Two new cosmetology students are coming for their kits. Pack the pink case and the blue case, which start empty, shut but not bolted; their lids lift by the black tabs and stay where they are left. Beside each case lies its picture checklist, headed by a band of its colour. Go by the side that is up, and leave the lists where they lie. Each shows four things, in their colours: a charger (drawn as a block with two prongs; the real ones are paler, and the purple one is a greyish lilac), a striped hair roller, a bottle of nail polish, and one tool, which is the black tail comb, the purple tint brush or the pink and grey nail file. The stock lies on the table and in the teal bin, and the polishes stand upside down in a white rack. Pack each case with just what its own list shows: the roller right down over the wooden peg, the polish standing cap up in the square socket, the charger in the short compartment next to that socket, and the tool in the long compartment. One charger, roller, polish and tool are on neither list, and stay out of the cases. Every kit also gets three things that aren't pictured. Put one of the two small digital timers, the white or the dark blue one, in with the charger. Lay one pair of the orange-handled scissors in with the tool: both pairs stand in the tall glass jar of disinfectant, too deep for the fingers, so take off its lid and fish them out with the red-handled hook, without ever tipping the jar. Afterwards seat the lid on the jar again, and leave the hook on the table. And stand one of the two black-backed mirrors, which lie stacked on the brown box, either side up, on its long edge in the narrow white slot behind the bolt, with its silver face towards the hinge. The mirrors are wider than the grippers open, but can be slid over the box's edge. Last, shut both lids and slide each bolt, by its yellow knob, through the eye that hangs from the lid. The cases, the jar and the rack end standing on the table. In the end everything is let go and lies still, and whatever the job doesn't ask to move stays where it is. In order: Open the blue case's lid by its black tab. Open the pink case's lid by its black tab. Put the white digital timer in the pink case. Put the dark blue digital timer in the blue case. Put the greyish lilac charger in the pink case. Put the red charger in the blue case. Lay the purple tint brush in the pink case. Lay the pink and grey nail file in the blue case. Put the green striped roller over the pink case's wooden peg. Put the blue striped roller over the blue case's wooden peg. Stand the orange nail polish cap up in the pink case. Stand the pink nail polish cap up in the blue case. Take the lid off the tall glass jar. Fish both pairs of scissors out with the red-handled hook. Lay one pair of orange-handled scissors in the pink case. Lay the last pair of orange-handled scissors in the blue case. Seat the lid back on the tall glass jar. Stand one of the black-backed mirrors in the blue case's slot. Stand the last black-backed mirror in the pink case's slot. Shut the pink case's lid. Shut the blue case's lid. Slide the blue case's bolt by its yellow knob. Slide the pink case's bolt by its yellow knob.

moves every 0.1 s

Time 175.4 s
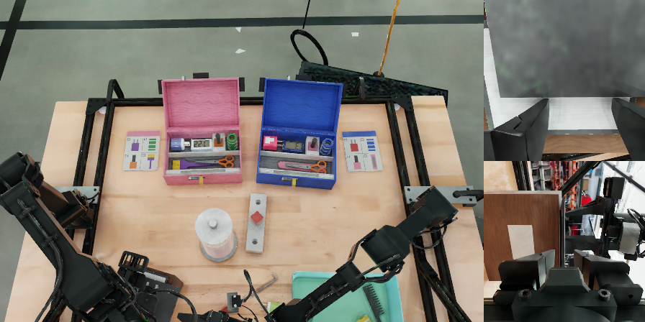C565 R465723259403500524499400498022 L440722268502600498471499404044

L506499498
hold
hold
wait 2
R493501501500501501500 L494499503
R485502503 L488497506
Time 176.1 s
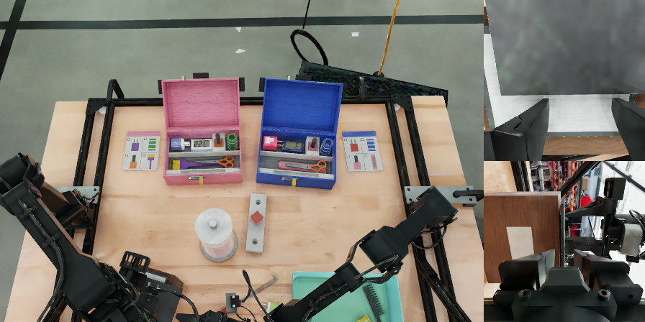C565 R463724260403499525501400498022 L440722268502600498470499405044

R483501505 L481499513
R484501506 L477502517
R489500503 L479504516
R492500502 L483503513
R496500501501500500479 L492501507
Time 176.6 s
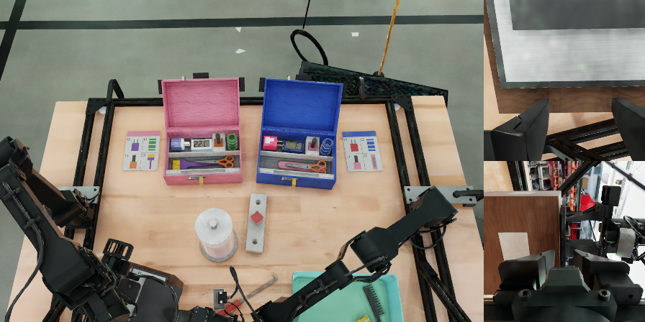C565 R458724262403499525501400498017 L430722274502600498470499405044

R499501500501500500478 L497500502
R500501500501499500489
hold
hold
hold
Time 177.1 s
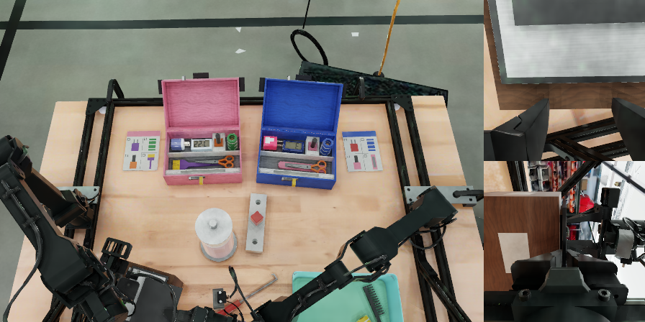C565 R457724262403499524501400497004 L430722275502600498470499405044

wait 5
R500490500
R501481500
R513471497512498491497 L508491506499495497500
R525465496523495482497 L515483513498491494500
R539476499533491475497 L528471524495484487500
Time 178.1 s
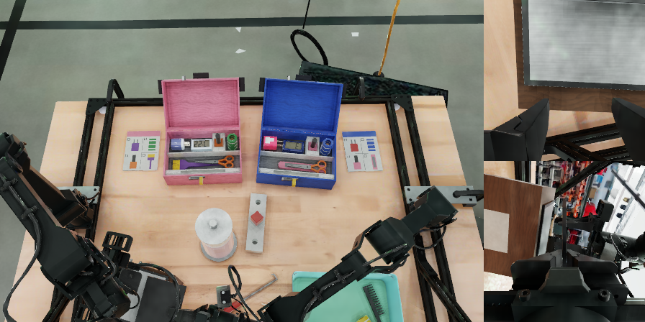C565 R464713261403510521484404475004 L434718278508600497478498402044

R547486505537489472497 L536464532494478482500
R554500514538486471497 L545464535494474479508
R557504519536484470497 L549469534495474478508
R558508527532483471497 L554477532496475479508
R559510530529483472497 L558482529498476481500
